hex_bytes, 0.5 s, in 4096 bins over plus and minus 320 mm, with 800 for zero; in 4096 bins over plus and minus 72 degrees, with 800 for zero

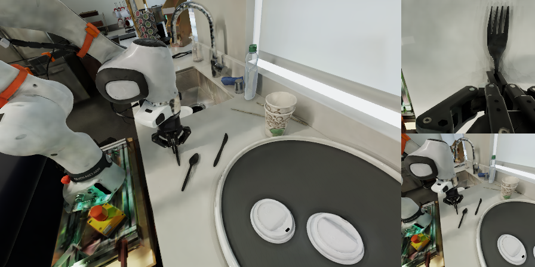R -157 418 386, -10 99 -1, 96 10 27, 6. Camera 435, -10 67 73, 99 15 0

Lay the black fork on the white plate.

9D28286A57F17EF6D3FFF
